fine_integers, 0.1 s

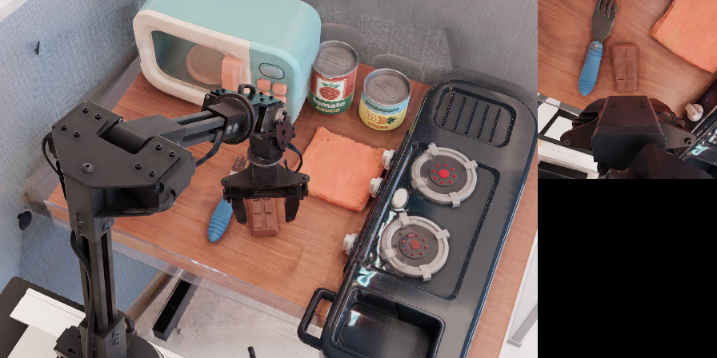R 264 -48 60, -13 -7 -99, 44 -90 0, 46. Camera -170 -238 856, 50 21 -84, 39 -92 0
26390,-4813,6050,30192,6907,-2221,4637

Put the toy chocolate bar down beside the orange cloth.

26769,-4431,6071,30170,7185,-2062,4576
